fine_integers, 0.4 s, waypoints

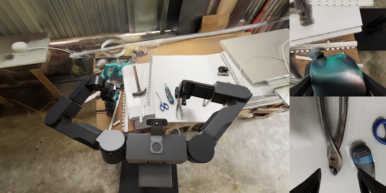R 397 -195 311, 1 6 -100, 8 100 6, 53. L 362 268 371, 0 -39 -92, -100 1 0, 64. Camera -165 50 1281, 51 1 -86, 2 -100 0
39723,-19511,31098,1195,31322,887,5297,36211,26845,37142,19879,-20125,4047,6404

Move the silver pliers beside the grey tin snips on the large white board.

39109,-19535,30273,904,31427,256,5284,35756,28464,37351,20366,-20381,3585,2368
